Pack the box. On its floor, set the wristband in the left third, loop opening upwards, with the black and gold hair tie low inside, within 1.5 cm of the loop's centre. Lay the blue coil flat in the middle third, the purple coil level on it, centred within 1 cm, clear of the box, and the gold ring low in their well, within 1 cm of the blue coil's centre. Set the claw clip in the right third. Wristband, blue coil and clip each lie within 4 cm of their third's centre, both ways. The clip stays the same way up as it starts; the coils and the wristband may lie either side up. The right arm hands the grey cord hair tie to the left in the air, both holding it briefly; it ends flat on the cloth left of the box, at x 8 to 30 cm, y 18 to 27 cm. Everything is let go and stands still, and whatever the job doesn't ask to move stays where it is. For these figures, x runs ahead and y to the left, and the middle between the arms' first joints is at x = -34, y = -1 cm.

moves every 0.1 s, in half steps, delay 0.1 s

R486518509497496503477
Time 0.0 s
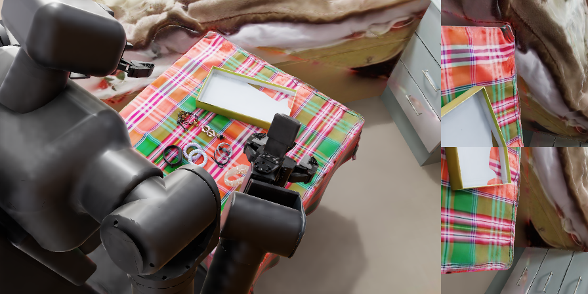C560 R538696368541557571587501450083e484686261 L450697439558558557569502428083e358686360

R473536520491494505477
R463550527487492506480
R458552531488490508489e533504516
R459550529491490510500e535500509
R465552527488492508500
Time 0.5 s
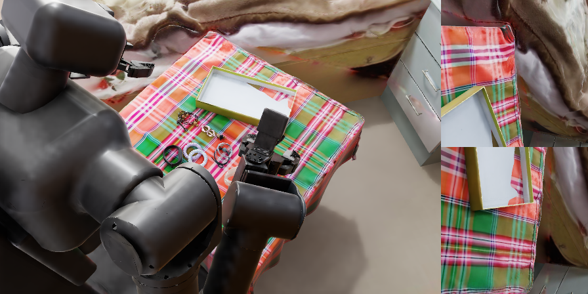C560 R531706373533565568589502455060e488687264 L450697439558558557569502428083e358686360

R458554531488492508500
R453554535488490508500e529506528
R471534520491492505500e536496507
R477534519491494505500
R469544526489492506500
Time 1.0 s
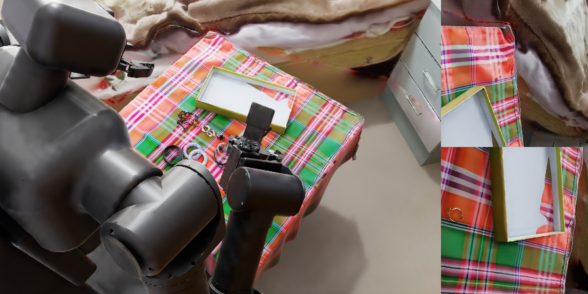C560 R522717380525573564592503461060e494688270 L450697439558558557569502428083e358686360

R454554533488490508500e522506535
R471534520493494504500e530498515
R473534520491494505500
R465544527490492508500
R456548532488490508500e524502538
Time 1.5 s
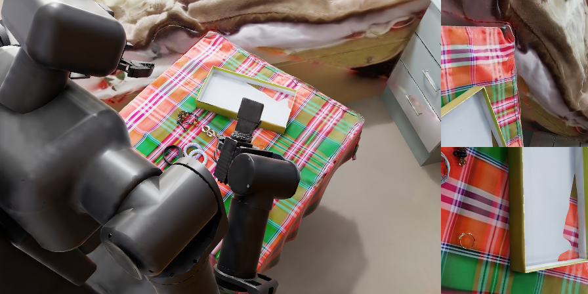C560 R514727385517579559594505466060e497689277 L450697439558558557569502428083e358686360

R471534520491494505500e532494521
R479524518492496503500
R476522517493496504500
R472520518496494506500e522496520
R482518515497496503500e534490512
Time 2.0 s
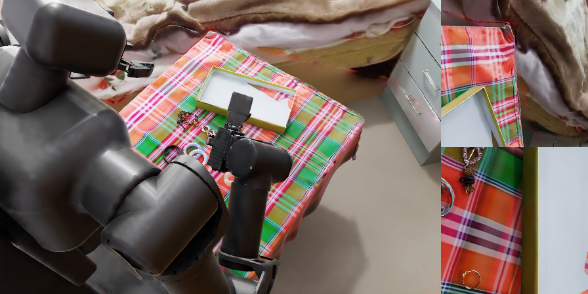C560 R506735391509584554595508471060e501689284 L450697439558558557569502428083e358686360

R491516510496496499500
R486512509
R490508508496498501500
R489508506e530490509
R492506507497498503500e538486506
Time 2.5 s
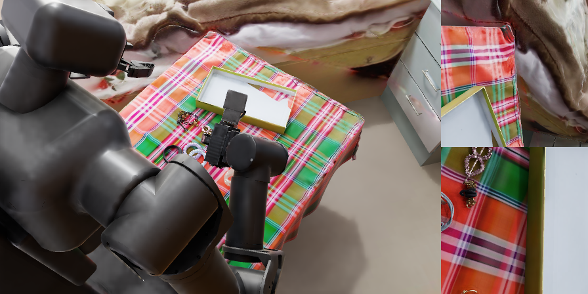C560 R502738393507585552596509473060e504688287 L450697439558558557569502428083e358686360

R495510504
R494506506
R497504503
Re510496503
Re510496503
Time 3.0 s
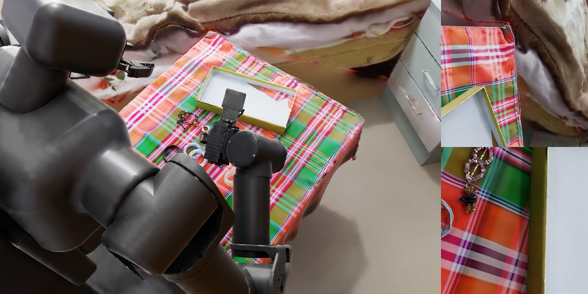C560 R501739394506586551596509474060e509687288 L450697439558558557569502428083e358686360

hold
hold
hold
R500520500
R500540500
R497542497
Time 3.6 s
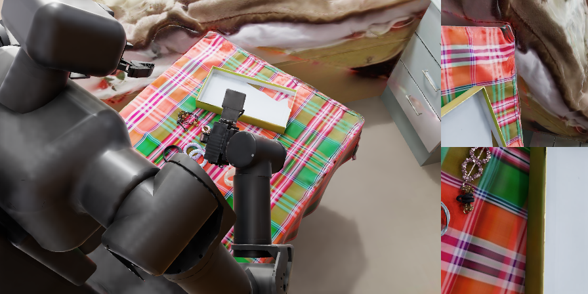C560 R502741395506586551596509473060e510686288 L450697439558558557569502428083e358686360

R496534495
R497524497
R497520497
R497510499498500501474
R497504499498500501474
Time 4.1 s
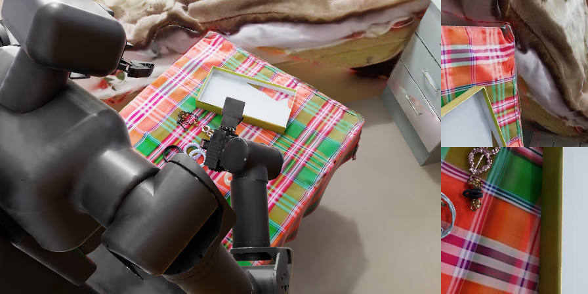C560 R501748394506586551596509473058e510686286 L450697439558558557569502428083e358686360

R498500501500498500479
R498500501500498500490
R499500498500500500489
R499500498500500500489
R500492500
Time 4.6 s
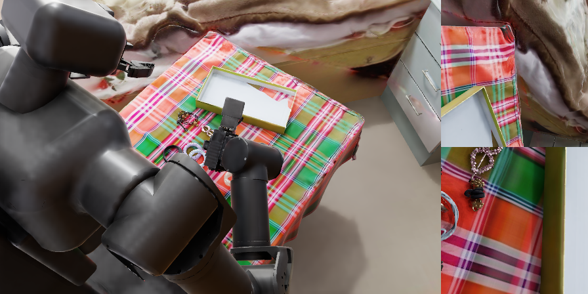C560 R501748394506586550596509474045e510686287 L450697439558558557569502428083e358686360

R500484500
R501468502
R499456504
R500448506
R501448504
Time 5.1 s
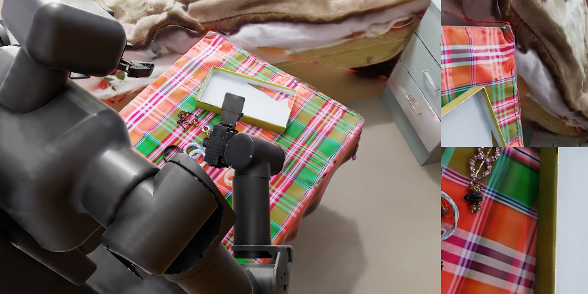C560 R501742394505587550596509474045e510686287 L450697439558558557569502428083e358686360

R501466504
R502486506e510496503
Re511496501
hold
hold
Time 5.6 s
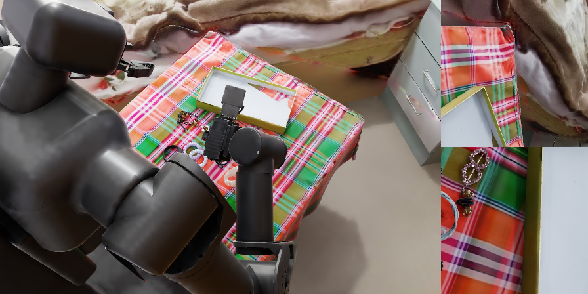C560 R501736395506586551596509474045e510686289 L450697439558558557569502428083e358686360

hold
hold
R494492513501494489490 L520508491494510506460
R486482526501488478490 L540518482485522511460
R476476536502484476490 L556514483483526512460
R476474536503484478490e519490542 L553514488482528515460
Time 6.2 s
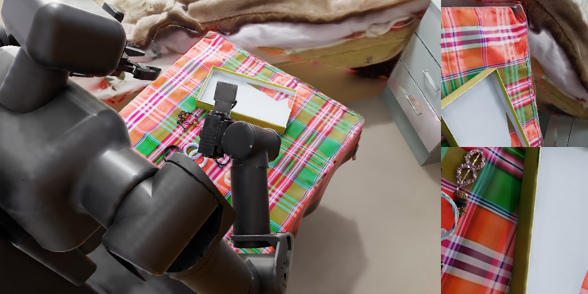C560 R500735397512585551598499478045e511686293 L455700435560565547562500421057e364687370

R479476532503484478490e526486540 L557520481479532518470e511458655
R484480529503486478490 L558522478479534518480e518448646
R483482525502488480490 L556522479481532517489
R481484524501488483490 L553524476481530517500
R486486522501490485490e522484533 L553524476481530517500e546444596
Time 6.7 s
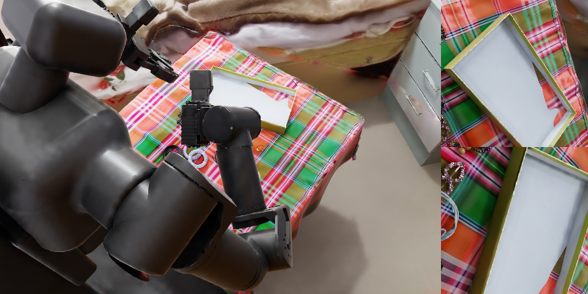C560 R496730404521581554598481490045e513684303 L468706430558579518540492409019e369678402

R487486519502490487490e527480531 L553524476482530517500e553442588
R493488515502492487490 L549524477483528518500
R492490513501494489490 L550524474483530518500
R492496509501496496490 L534510482489518510500
R496496506501496497490e519486513 L525508493494514508500
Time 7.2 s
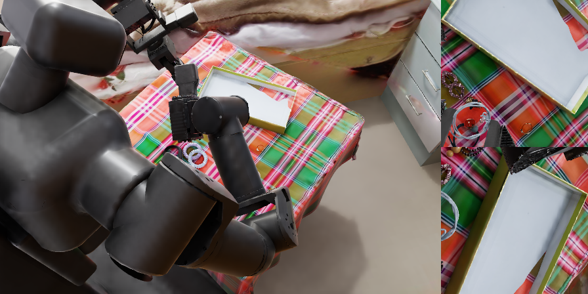C560 R494727408526578556596471496045e515682309 L480712422547588491518480404018e384666420

R496496506501496496490e521484512 L528516482489518510500e541456534
R500496506500498494490 L529516486491518511500e548452534
R497498503 L518506496496510506500
R494498502 L513506495496508506500
R496498501e512490504 L514510491496508506500
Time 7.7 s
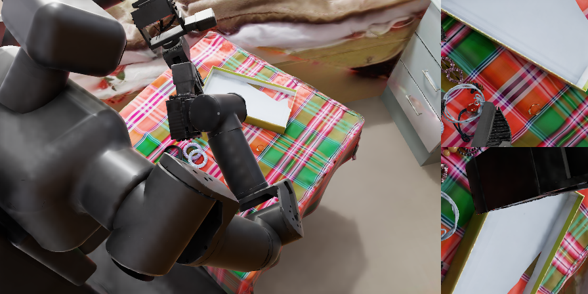C560 R494726409528577557595469497045e518680311 L485715419539589478509473404018e393658427

R496498501e515490506 L518508490496510506500e523468518
L512506492495508504500e515462520
L507506502499506504500
R501500502 L504508501499504504500
L509506495497506503500
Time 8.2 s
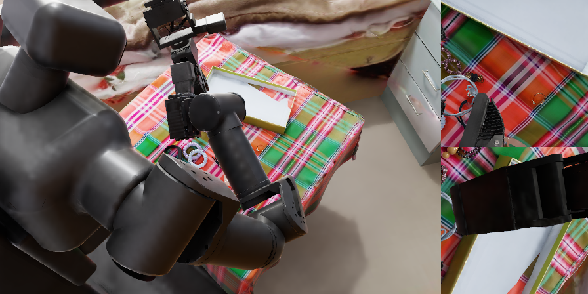C560 R493726409527577557595469497045e519679312 L488717417534590472503469405018e398652430

L510506492495506504500e516464516
L506504498e508460518
L498502505
L496502506
hold
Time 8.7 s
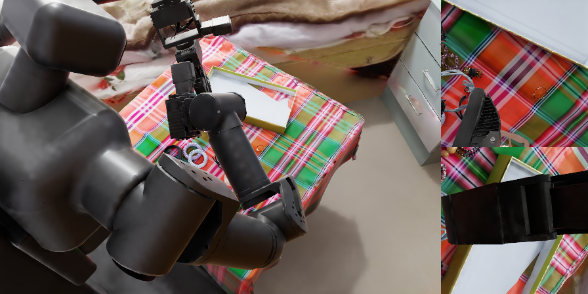C560 R493726409527577557595469497045e519679312 L490717416531590469501467406018e400647432

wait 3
L503510497
L508520493
L506518492
L505514490e504482507
L508514493500502500500e503476509
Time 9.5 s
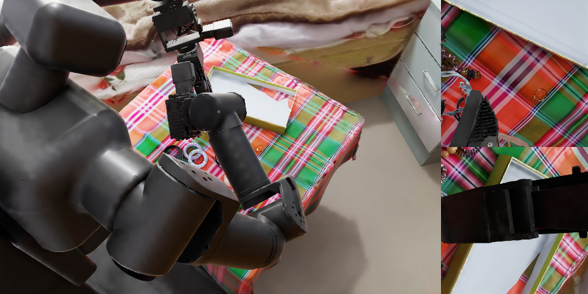C560 R493726409527578557595469497045e519679312 L491720415532590469501467406018e401648432

L501516497
L501516497
L502510495
L504510492
L506512494e506488504
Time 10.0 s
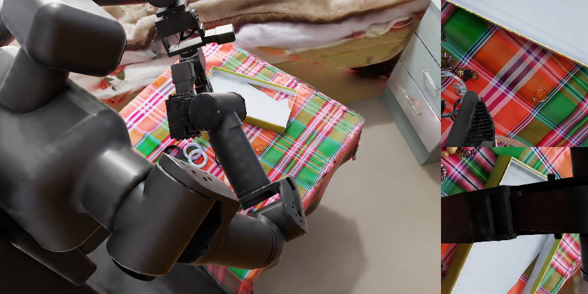C560 R493726409527578557595469497045e519679312 L492723414531590469501467406018e402645432

L504512492e506486504
L499506498503502501482
L500502500500502500482
L502500499500500500488
hold
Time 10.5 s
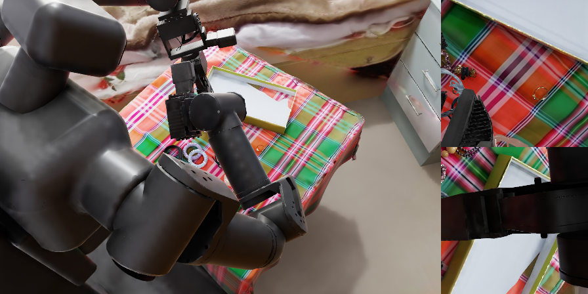C560 R493726409527577557595469497045e519679312 L493725413531590468500467406004e403644433

hold
hold
hold
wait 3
R497500499500498500515
R497500499500498500515
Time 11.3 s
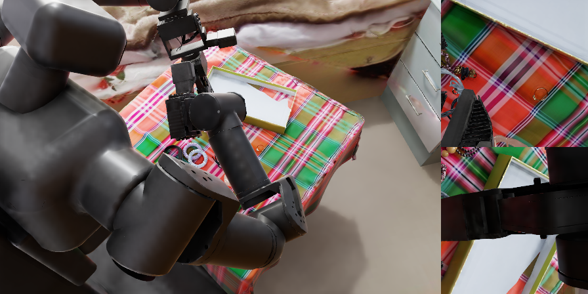C560 R493726409527577557595469497045e519678312 L493725413531590469500467406004e403644433

R502494493500498500513
R507490485499500498506 L500498494
R513490483 L488504515497496499497
R511494483 L477510537498490501497e471490508
R520500485497500503500 L464518561501484502497e459490510
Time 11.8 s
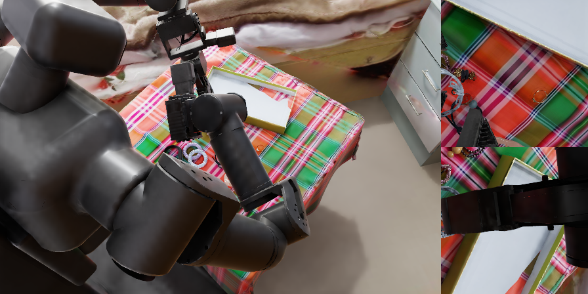C560 R494724407527577557595469498058e521678310 L492725415532590469502467406003e401644433

R526506485495500504500e528484488 L462518562500484500497
R532508487495502504500 L463516559500484500497
R526508491495502504500 L461520560501484502497
R526510491495500504500 L462518562500482500497
R531512492494500502500 L461520564500482500497
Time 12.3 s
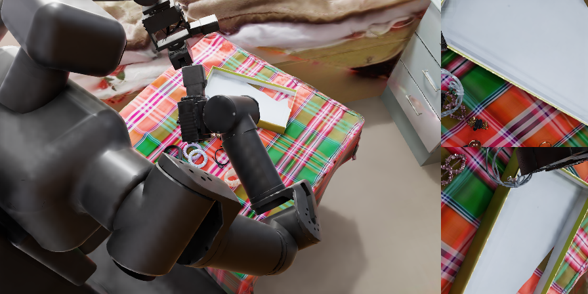C560 R498726404523581554596473499058e525675308 L484730430536590475515467407003e392643434

R523508494 L474512541498488501497
R521508495495502504500 L476512540500490500497
R525514492492502507500e525478498 L471514550500486500497
R537516492491502505500e529474499 L459520567501482502497
R526510495 L474512541498488501497
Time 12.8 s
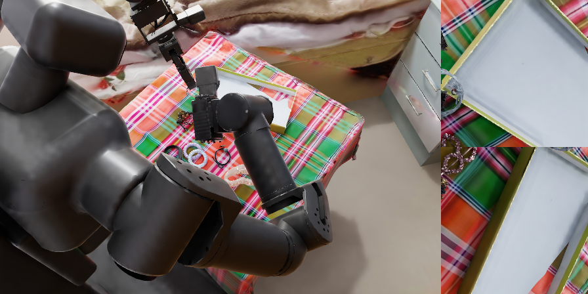C560 R504728402520584550597477500058e529672307 L476733444539590479527468409003e386643434

R521510495495500504475 L476512540500488500497e485510494
R521514495492500507475 L471516550500486500497e485512494
R533516493491502505480 L460520562498482501497
R524510496494502502492 L474512541500488500497
R525512493495502504500 L476512540500488500497
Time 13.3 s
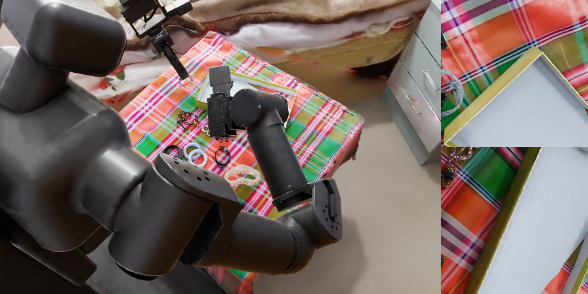C560 R508731401516588545598482502036e533669307 L469737456541590484538467413003e383644434

R529514492492500507500e522474503 L471516550500486500497
R533512493491502505500e525472504 L469518551500486500497
R534514495491502505500 L477522533500490500497
R533520493490500508500 L486528520498492501497
R543520490489502506500 L491530510
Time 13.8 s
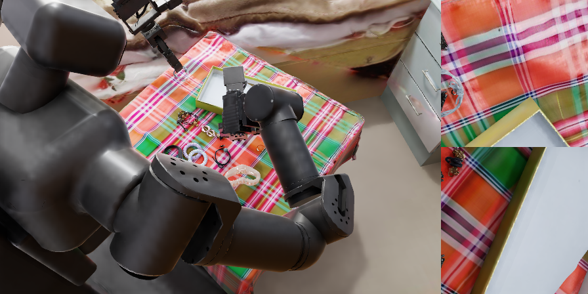C560 R513734400509591539599489503035e536664308 L464741466543590488546467417003e382645433

R539516491489502506500 L498526501
R537516490489500506500 L501518496
R537514490491500505500e522468507 L501514496
R534512488491502505500e521468506 L501508496
R533512491491502505500 L501506496
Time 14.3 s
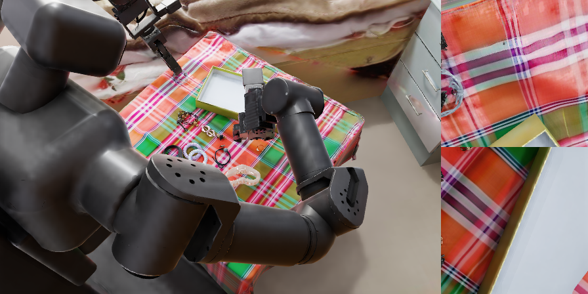C560 R521738398503595532600495504035e540660310 L463746467542590489547467418003e384646433

R527510493493502504500 L499502498500500500514
R526510491494502502500 L499500498500500500514
R519508494495500504500 L501500497500500500511
R517508494e511478507 L501498497500500500505
R513504495e512478504 L499482496
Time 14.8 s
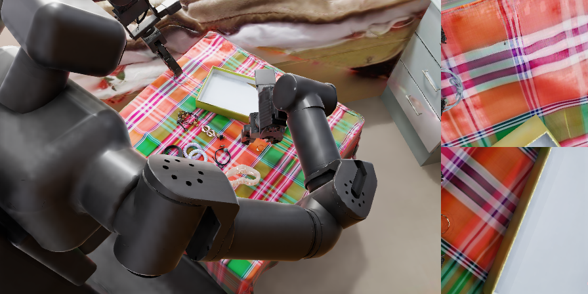C560 R525740397499596527600500504035e541656311 L463747467542590489547468418015e384647433

R509502495 L498466494
R505502496 L497444497
R504502499 L499434496
R504502499 L499448498
R504502499 L499458498e485496499
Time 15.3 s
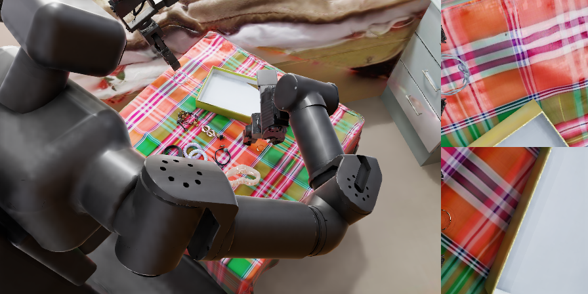C560 R527740396499596527600500504035e543653311 L462737466542590489548468418016e380643433

R504500499e506486504 L497462497e487498498
R504500499e508484504 L499464498
R506500498 L499470498
R503502497 L499474498
L499478498
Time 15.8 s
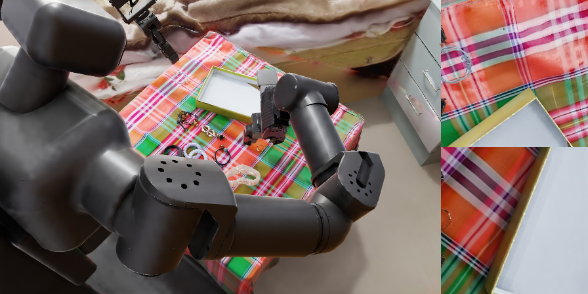C560 R527740396499596527600500503035e544652312 L462729465542590489548468418016e377642433

L499482498
L499484498
L500482500
L500482500
L500486500
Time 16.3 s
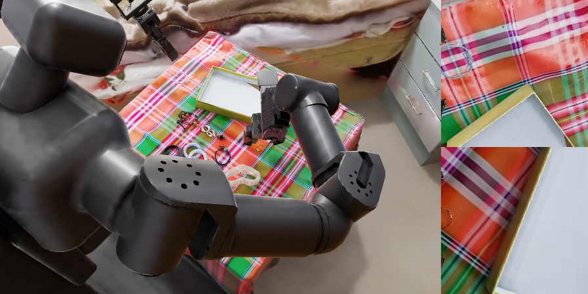C560 R527740396499596526600500503035e544651311 L461726465542590489548468418016e376640434

Re502492506 L499492498
Re502492506 L499496498
L499496498
hold
hold
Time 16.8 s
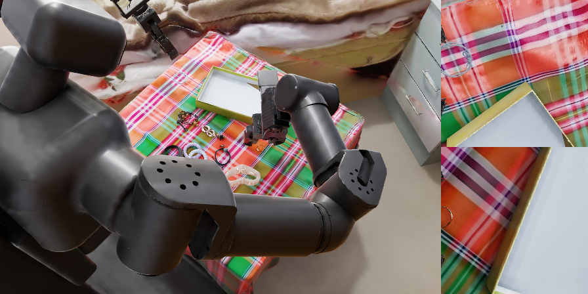C560 R527740396500596526600500503035e544651312 L462725465542590489548468418016e376640434

R498504501498514501500
R501512502498528501500
R501518502500534500500
R500518500500534500500
R498518501500532500500
R498520501501530502500
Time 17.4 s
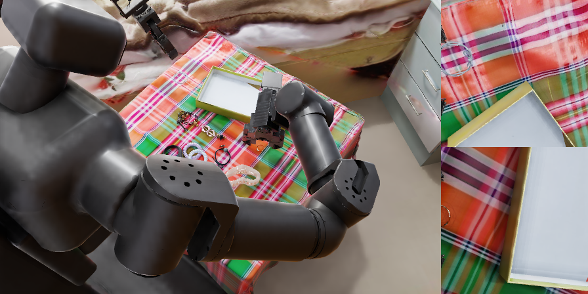C560 R527743396505597525598499481035e542655310 L461724465542590489547468418016e376640434

R496522499499516503500
R497524499
R498520501
R499518498
R497510499500500500474
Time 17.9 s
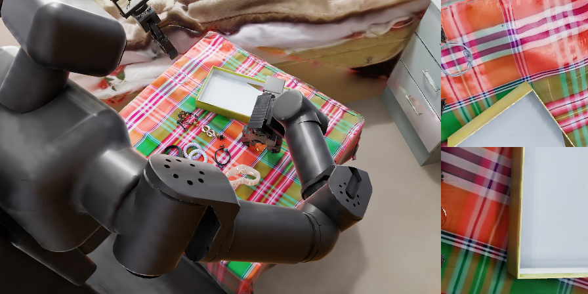C560 R527748396508597524595500469035e540659310 L461724465542590489547468418016e376640434

R498504501500500500474
R498502501500500500479
R496504499500500500488
R496504499500500500488
R497504497500500500488
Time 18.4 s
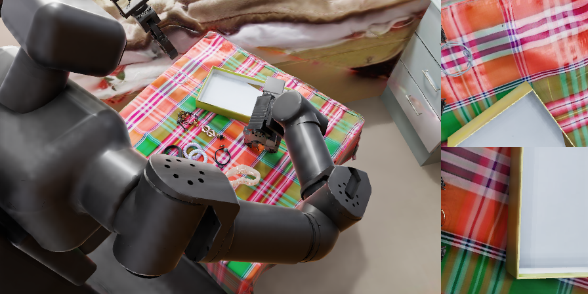C560 R528748397508597525595500469021e540659310 L461724465542590489547468418016e376640434

R497496497
R497488497
R499472498
R503458501
R503450503
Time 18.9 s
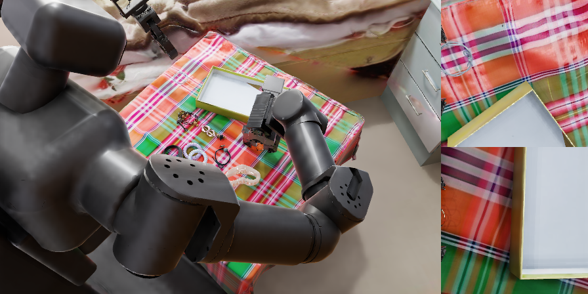C560 R527746396508597524595500469021e540658309 L461724465542590489547468418016e376640434

R503448503e504496499
R503468503e498502501
R499490503
R496502499
hold
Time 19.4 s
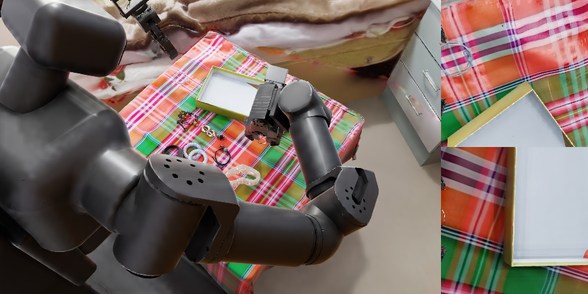C560 R528737396508597525595500469021e541657309 L461724465542590489547468418016e376640434

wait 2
R495492523502498499490
R491486543506496498490
R488484563509494497490
R486490570510492499490
R486494564508492499490
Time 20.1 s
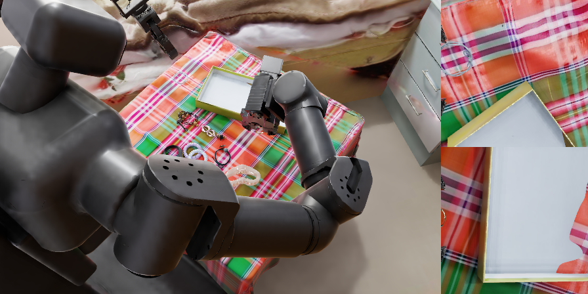C560 R525735406508595530596500472021e540657314 L461724465542590489547468418016e376640434

R490496563508494497490
R489498567508494497490
R484498571509494497490
R489500572509494497490
R486504570510494499490
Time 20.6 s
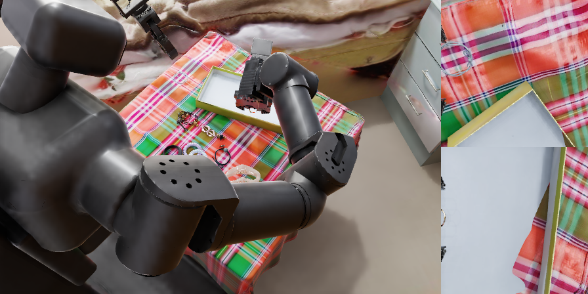C560 R522734421508593537597500478021e535656325 L461724465542590489547468418016e376640434

R488506570509494497490
R490520556508494497490
R491530543508494497490
R498534530506496498490
R499520515
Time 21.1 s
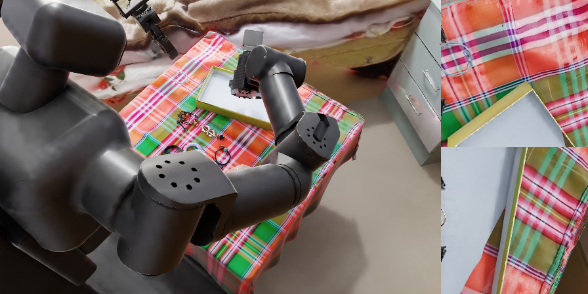C560 R518738438507589546599500484021e529655335 L461724465542590489547468418016e376640434

R501520504
R503522501502498499490
R499524498
R499520496
R502516499
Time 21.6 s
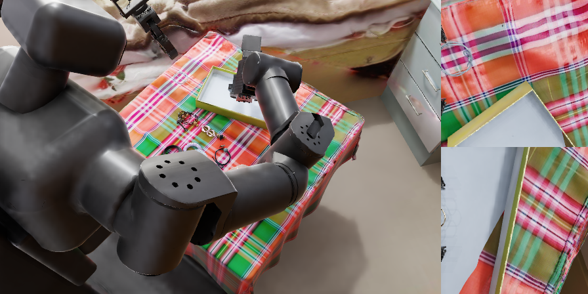C560 R518743439507588547599500486021e527656336 L461724465542590489547468418016e376640434

R500516500
R499516498
R499512498
R498510501
R500510500
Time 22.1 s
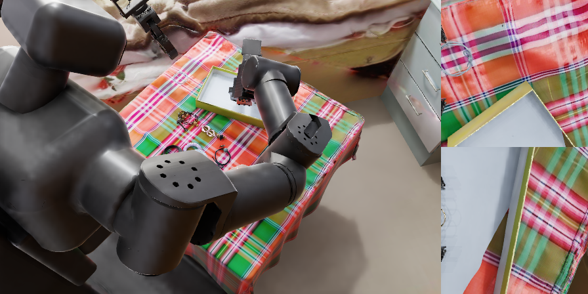C560 R518746439507588547599500486021e527657336 L461724465542590489547468418016e376640434

R499510498502500499514
R499506498502500499510
R499504498500500500508
hold
hold
